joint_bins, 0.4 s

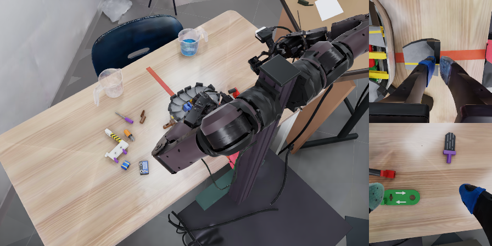R joints 17 87 -50 121 87 -41 -18, 259 -272 173, 50 -11 -86, -4 -99 10, 93. L joints -37 -26 73 97 -34 -28 62, 181 -6 74, -3 -34 -94, -100 3 2, 6. Camera -261 462 1105, 43 -31 -85, -59 -81 0

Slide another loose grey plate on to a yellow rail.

128 128 128 128 128 128 128 254 125 135 127 113 132 118 119 0
